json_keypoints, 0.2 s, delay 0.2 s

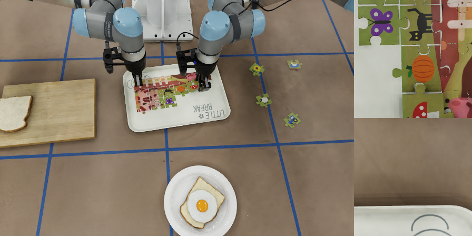R 332 -104 17, 0 -1 -100, -99 -10 0, 0. L 353 131 21, 0 0 -100, -99 -10 0, 45. Camera 852 -40 828, -41 8 -91, 8 100 5
{"right": {"points": [332.1, -103.8, 137.2, 341.6, -103.4, 17.2, 321.7, -105.4, 17.3]}, "left": {"points": [353.6, 131.5, 141.3, 321.0, 128.0, 21.5, 385.2, 134.5, 21.2]}}

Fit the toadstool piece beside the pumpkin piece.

{"right": {"points": [332.1, -104.0, 137.3, 341.7, -103.6, 17.3, 321.7, -105.6, 17.3]}, "left": {"points": [354.1, 131.7, 137.7, 326.5, 128.8, 17.8, 380.6, 134.3, 17.5]}}
